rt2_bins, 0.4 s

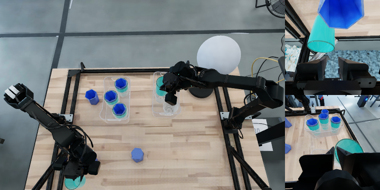R 142 -78 201, 18 69 -71, 98 -20 5, 6. L -264 311 137, -70 12 -71, -12 -99 -5, 26. Camera -285 20 1018, 43 0 -90, -1 -100 -1

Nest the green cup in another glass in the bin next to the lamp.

0 128 128 127 128 128 128 255 127 128 127 128 129 126 172
